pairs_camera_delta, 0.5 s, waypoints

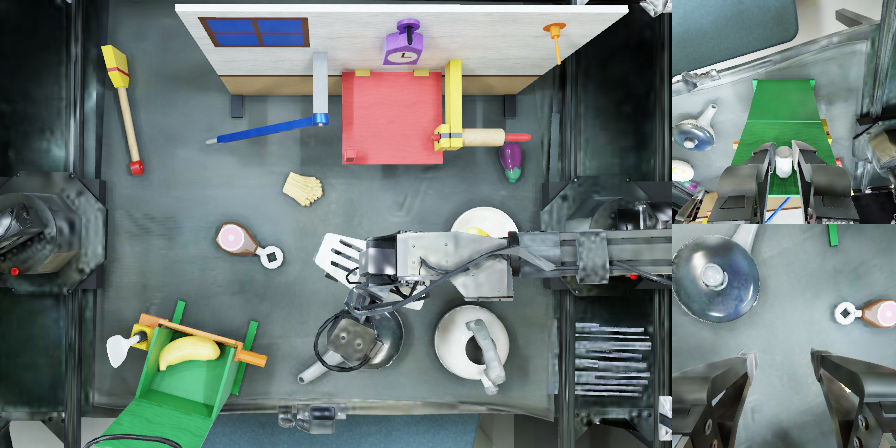R 24 75 720, -26 21 94, -89 -44 -15, 44. L -247 313 631, 8 -35 93, -96 -28 -2, 16. Camera 868, 2 -2 -100

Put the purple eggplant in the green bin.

R: position x=+178 y=-105 z=+54 rotation rx=+19.8 ry=+16.4 rz=-21.7 grip=+1 | L: position x=+0 y=+0 z=+0 rotation rx=+0.0 ry=-0.1 rz=+0.0 grip=-2
